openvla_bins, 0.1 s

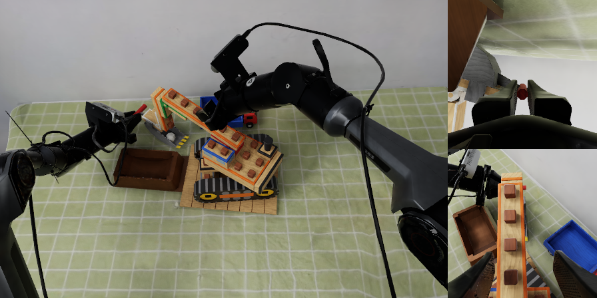R -25 -87 649, -60 4 80, 56 -69 45, 54. L -232 -84 850, 57 -48 66, -82 -36 45, 12. Camera 711, -5 -54 -84

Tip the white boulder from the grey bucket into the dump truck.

129 130 128 129 128 128 139 128 128 128 128 128 128 17
